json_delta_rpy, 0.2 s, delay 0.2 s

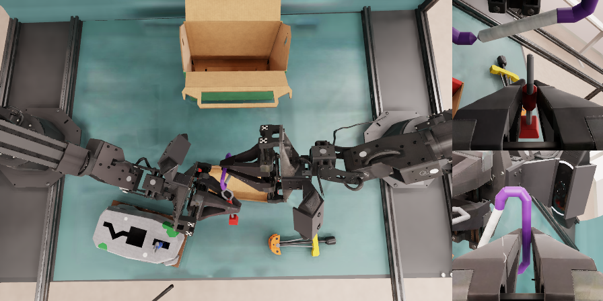R -75 -6 215, 1 96 -28, 58 22 79, 5. L -143 -14 149, -25 -97 -6, -76 16 63, 6. Camera -137 12 681, 19 -2 -98, 0 -100 2

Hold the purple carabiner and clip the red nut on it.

{"right": {"position": {"x": -0.1, "y": 0.1, "z": -0.4}, "grip": 0.00}, "left": {"grip": 0.00}}
